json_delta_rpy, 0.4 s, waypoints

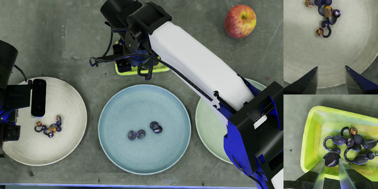R 394 28 42, 15 11 -98, 28 -96 -7, 15. L 240 263 76, -1 0 -100, -100 -6 1, 30. Camera 26 6 866, 34 0 -94, 3 -100 1

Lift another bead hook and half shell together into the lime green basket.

{"right": {"position": {"x": 1.6, "y": 1.0, "z": -10.2}, "rotation": {"roll": -0.1, "pitch": 0.0, "yaw": 0.1}, "grip": 0.34}, "left": {"grip": 0.33}}
